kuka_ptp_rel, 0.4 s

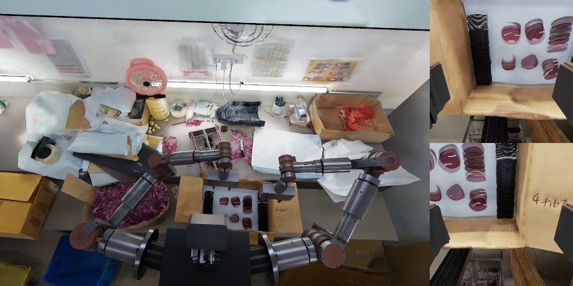R joints 30 52 -15 -122 112 79 94, 251 -305 335, 0 0 -100, -4 -100 0, 72. L joints -6 110 -15 -55 93 -102 95, 303 -55 334, 0 0 -100, -4 -100 0, 71. Camera -94 -12 1430, 52 0 -86, 4 -100 2

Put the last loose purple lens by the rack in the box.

END
